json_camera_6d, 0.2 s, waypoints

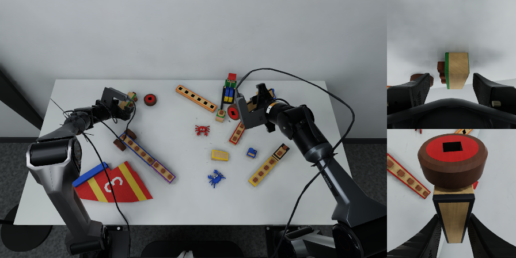R 195 -77 764, -16 -26 95, -31 -90 -30, 31. L -281 -93 974, 31 -27 91, -89 -41 18, 65. Camera 884, 1 -42 -91
{"right": {"position": [0.195, -0.077, 0.764], "rotation": [-0.938, 0.339, -0.071, -0.305, -0.905, -0.297], "gripper": 0.031}, "left": {"position": [-0.281, -0.093, 0.974], "rotation": [-0.328, 0.871, 0.367, -0.892, -0.413, 0.184], "gripper": 0.065}}

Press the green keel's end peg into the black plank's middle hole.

{"right": {"position": [0.195, -0.077, 0.764], "rotation": [-0.938, 0.340, -0.071, -0.305, -0.905, -0.295], "gripper": 0.016}, "left": {"position": [-0.280, -0.096, 0.986], "rotation": [-0.312, 0.878, 0.364, -0.903, -0.393, 0.172], "gripper": 0.064}}
